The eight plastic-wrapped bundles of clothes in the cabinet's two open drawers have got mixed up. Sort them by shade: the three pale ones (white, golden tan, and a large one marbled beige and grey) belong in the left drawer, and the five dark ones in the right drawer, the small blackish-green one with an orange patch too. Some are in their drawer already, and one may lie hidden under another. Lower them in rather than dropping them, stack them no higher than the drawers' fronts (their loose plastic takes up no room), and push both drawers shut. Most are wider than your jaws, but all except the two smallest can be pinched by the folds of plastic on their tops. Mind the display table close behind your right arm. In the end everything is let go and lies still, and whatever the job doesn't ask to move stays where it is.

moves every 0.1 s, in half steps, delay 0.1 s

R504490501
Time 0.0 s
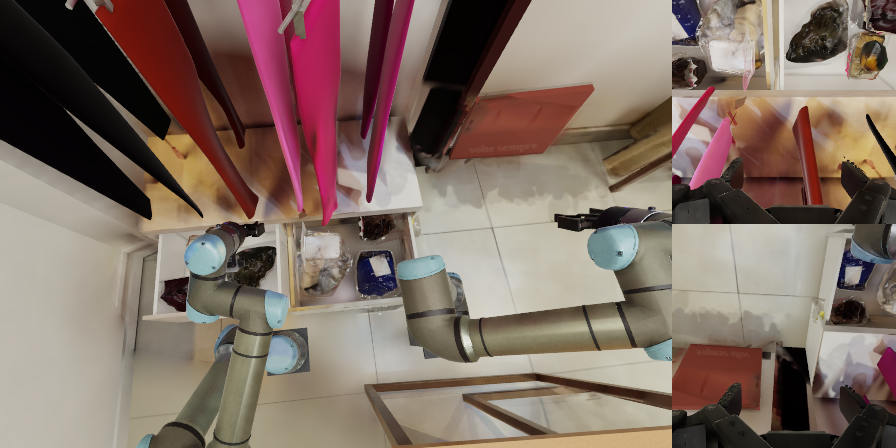C572 R650700322495588548401502486087 L430735325496586550400501491087

R514468501
R526436503
R538412503
R546400505
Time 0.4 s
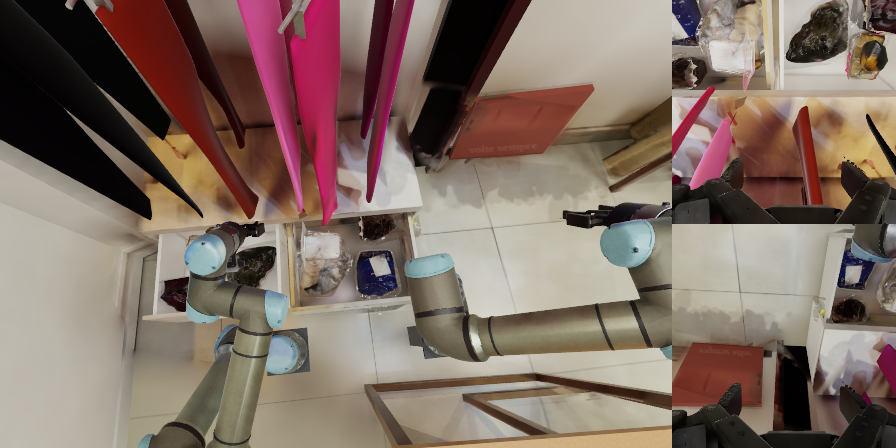C572 R653693322495588548401502486087 L430735325496586550400501491087

R550400506
R548410505
R544428504
R534448503
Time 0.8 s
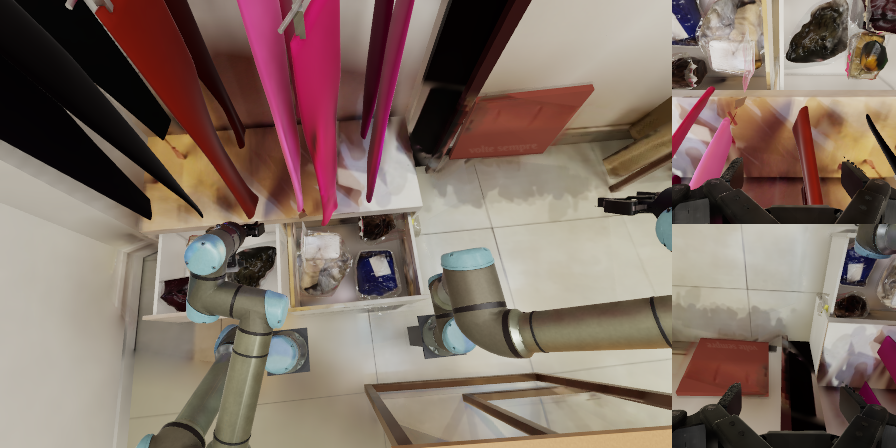C572 R661676323495588548401502486087 L430735325496586550400501491087

R522470502
R510486500
hold
hold
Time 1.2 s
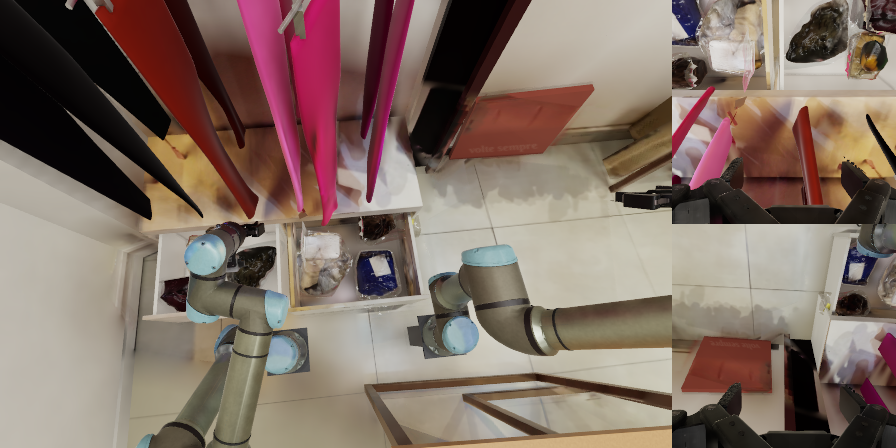C572 R665670323495588548401502486087 L430735325496586550400501491087

hold
hold
L495532513494500501500
L478616539479500504500
L451728556460500505500
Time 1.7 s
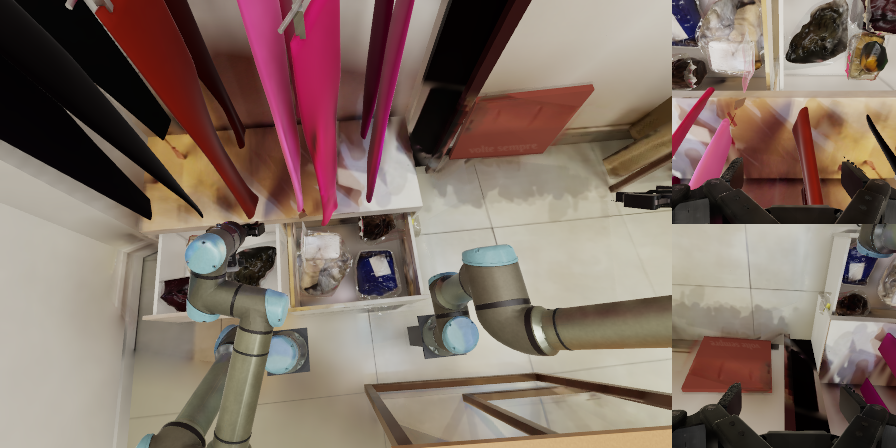C572 R665670323495588548401502486087 L430739327496588548400500492087

L423814538447498502500
L444720514464498499500
L443716477464498495500
L448700453467500492500
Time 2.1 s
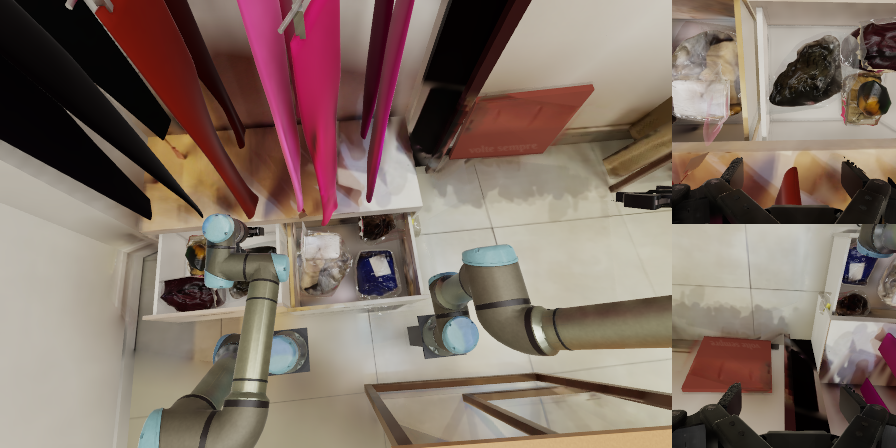C572 R665670323495588548401502486087 L419783332495597524400497491087

L444710440465498491500
L476594467485498495500
L494522491
hold
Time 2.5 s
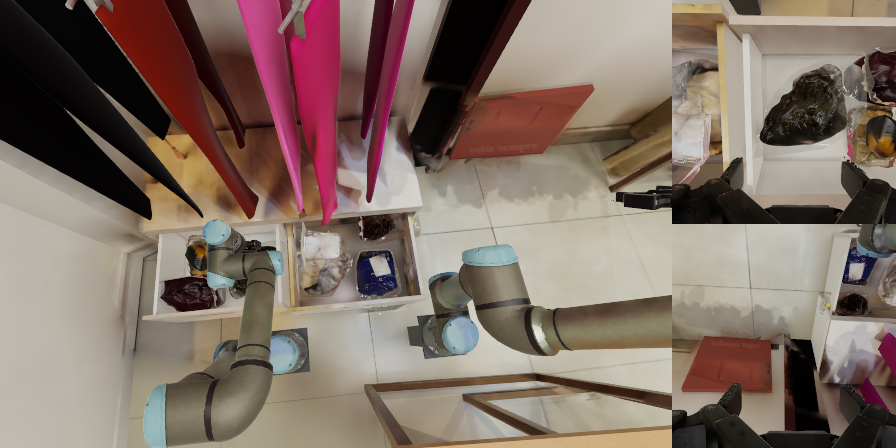C572 R665670323495588548401502486087 L412811325499600508400500491087

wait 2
L497508504
L491532515
L481568527498500500500
L469606533
L461636531494500499500
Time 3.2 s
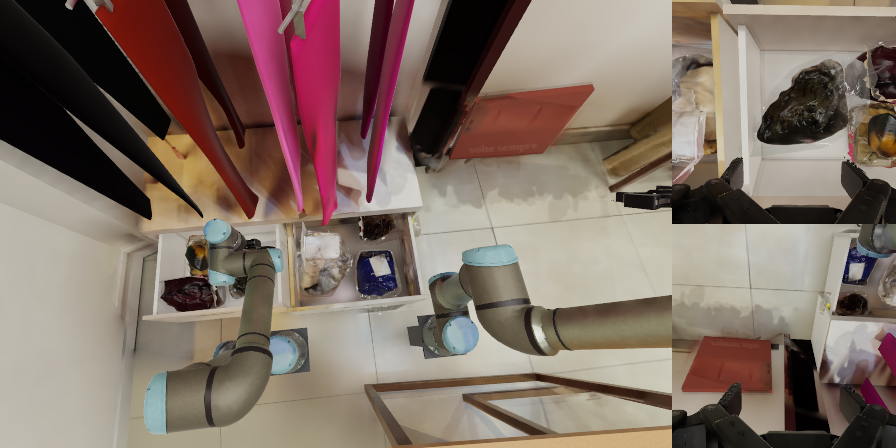C572 R665670323495588548401502486087 L410818328499600508400500490087

L457660522494500499500
L456676508492500500500
L457682492494500501500
L462676474492500500500
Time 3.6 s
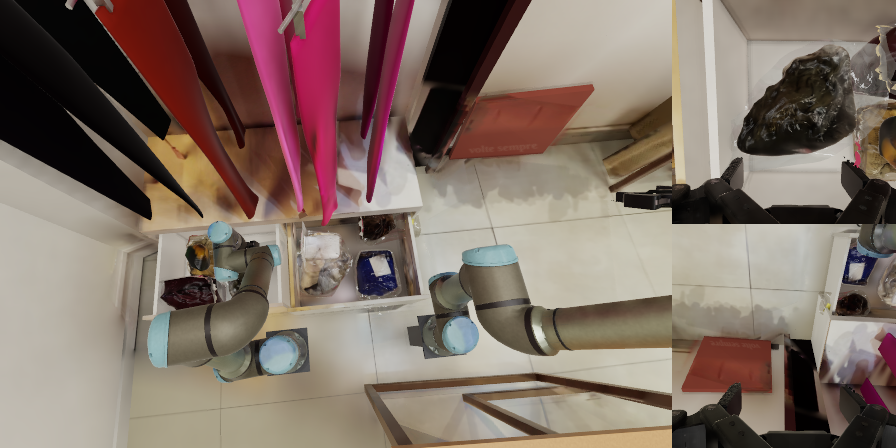C572 R665670323495588548401502486087 L402847332499600504400500490087

L468660463494500499500
L476634457
L483604460496500499500
L492566470
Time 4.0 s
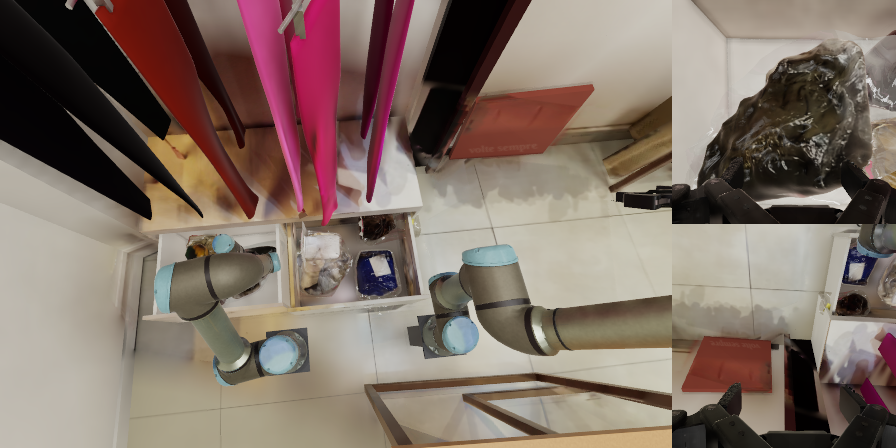C572 R665670323495588548401502486087 L397874326499600501400500490087

L497530485
L499506496
hold
hold
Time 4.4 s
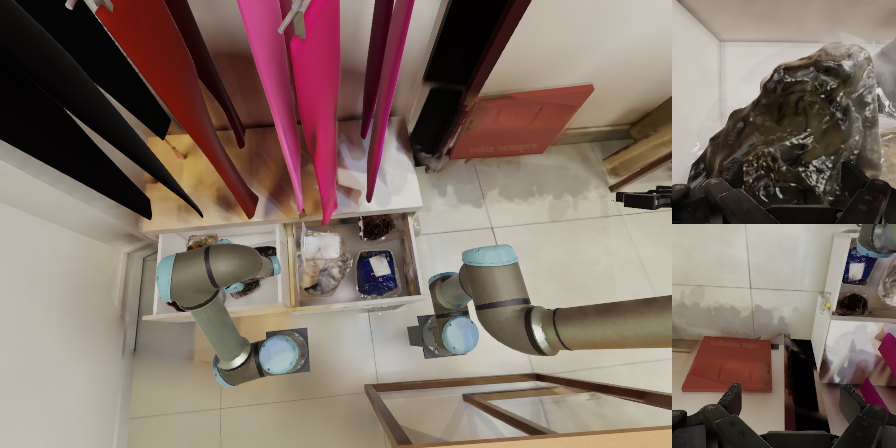C572 R665670323495588548401502486087 L396880323500600500400500490087

hold
hold
L500510502500500500481
L500518502500500500481
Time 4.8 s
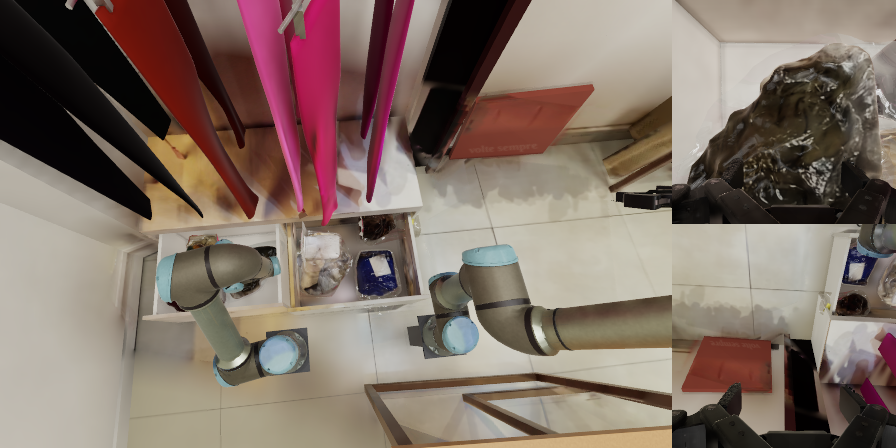C572 R665670323495588548401502486087 L396880323500600500400500490087

L498526502500500500482
L498526502
L498526502
L500526502
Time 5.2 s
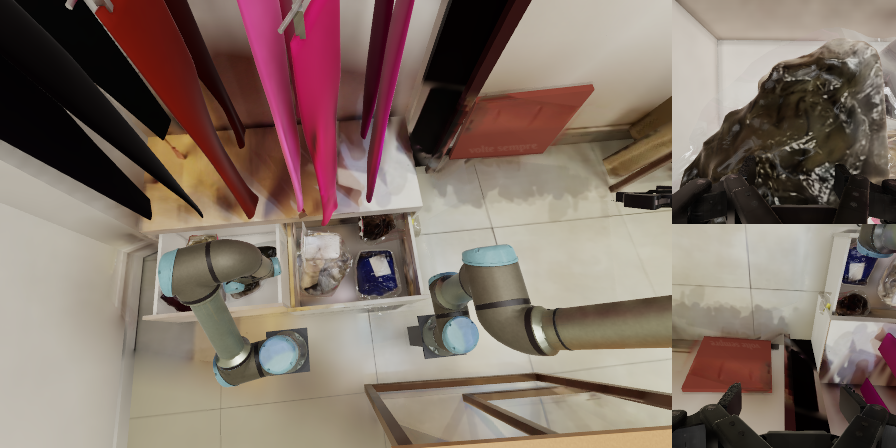C572 R665670323495588548401502486087 L396884323500600500400500490068

L500522502
L500518502
L500510500500500500460
L500504500500500500460
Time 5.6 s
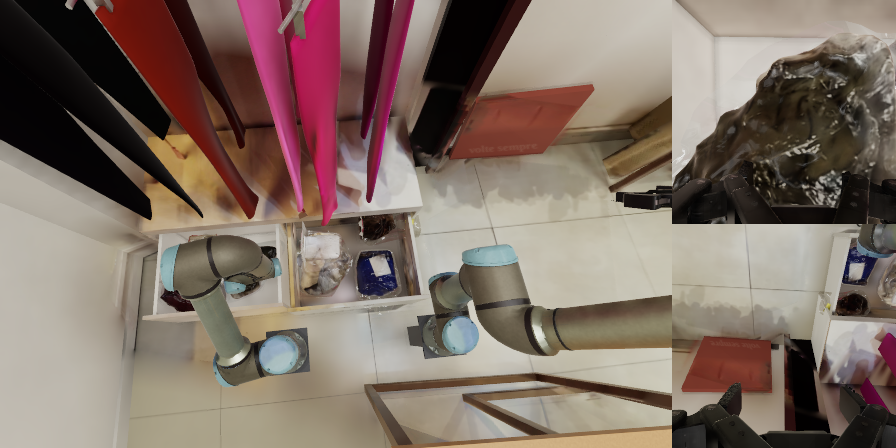C572 R665670323495588548401502486087 L396888323500600500400500490068

L500502500500500500460
L500502500500500500460
L500502500500500500463
L500500500500500500473
